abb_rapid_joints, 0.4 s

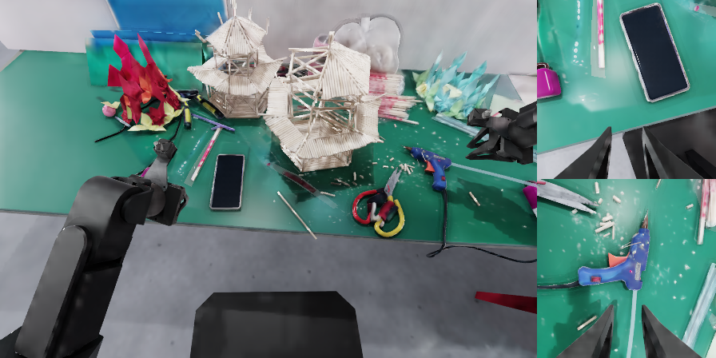R joints -29 54 19 -71 -22 73 43, 542 -446 108, 27 17 -95, 92 -32 21, 27. L joints -6 -21 -6 121 22 -2 -83, 433 213 98, 44 -16 -88, -33 -94 0, 29. Torso joints 69. Base. Camera 217 26 549, 50 0 -87, -1 -100 0
T_ROB_R: MoveAbsJ [-29.0,54.2,19.0,-70.5,-21.5,73.2,43.0], vmax, fine, tool0;
T_ROB_R: g_MoveTo 26.5;
T_ROB_L: MoveAbsJ [-6.4,-20.5,-6.2,121.3,22.1,-2.2,-82.9], vmax, fine, tool0;
T_ROB_L: g_MoveTo 29.2;
Set_torso [69.4];
Set_base [0.0,0.0,0.0];

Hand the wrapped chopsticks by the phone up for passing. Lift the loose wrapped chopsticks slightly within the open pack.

T_ROB_R: g_MoveTo 28.2;
T_ROB_L: g_MoveTo 30.4;
Set_base [19.7,-4.7,0.6];
